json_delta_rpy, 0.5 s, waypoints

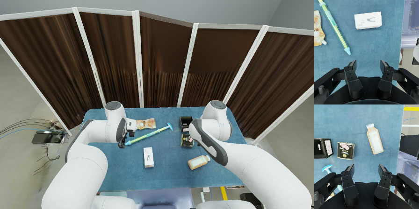R 383 -208 274, 2 3 -100, -100 -5 -2, 56. L 355 243 260, -1 -2 -100, -100 -5 1, 56. Camera -74 60 1081, 67 -1 -74, 3 -100 3

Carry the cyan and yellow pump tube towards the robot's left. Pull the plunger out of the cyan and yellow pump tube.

{"right": {"position": {"x": 150.8, "y": 126.1, "z": -102.7}, "rotation": {"roll": 8.7, "pitch": 2.5, "yaw": 13.6}}, "left": {"position": {"x": 81.4, "y": -5.4, "z": -94.8}, "rotation": {"roll": -8.7, "pitch": -1.0, "yaw": 13.9}, "grip": 0.66}}
